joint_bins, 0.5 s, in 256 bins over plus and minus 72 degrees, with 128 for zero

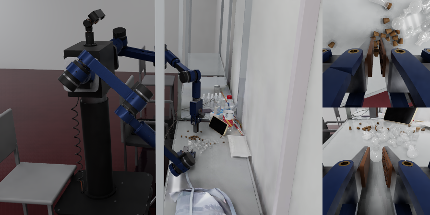R joints -40 64 -43 23 -60 43, 493 -135 14, 18 96 -21, 98 -18 1, 16. L joints 1 93 -40 -98 73 -29, 524 74 50, 3 -1 -100, -46 -89 -1, 7. Camera 513 -1776 858, -10 93 -34, 99 10 0

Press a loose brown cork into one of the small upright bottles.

128 128 128 128 128 128 39 127 124 122 107 105 49 9
